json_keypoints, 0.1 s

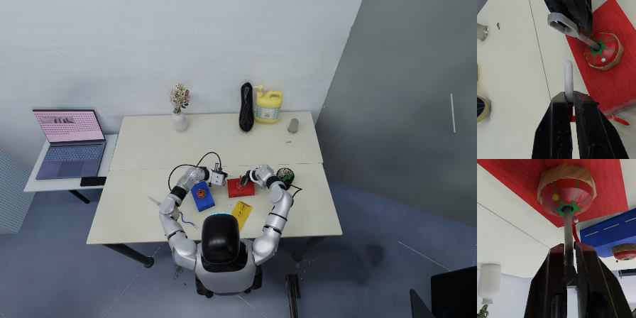R 382 -81 107, 23 57 -79, -92 39 2, 5. L 392 -1 148, 27 -77 -58, -74 22 -63, 5. Camera -195 -49 1213, 54 -1 -84, -5 -100 -1
{"right": {"points": [354.7, -150.1, 201.5, 393.4, -86.1, 106.8, 370.8, -76.5, 107.2]}, "left": {"points": [360.1, 91.4, 217.7, 383.2, 2.1, 139.9, 401.6, -3.4, 155.7]}}

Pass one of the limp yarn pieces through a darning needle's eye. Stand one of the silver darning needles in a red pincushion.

{"right": {"points": [354.9, -150.2, 197.1, 391.4, -85.2, 102.5, 372.9, -77.4, 102.8]}, "left": {"points": [359.9, 91.6, 217.5, 385.1, 1.8, 141.3, 399.9, -2.6, 154.0]}}
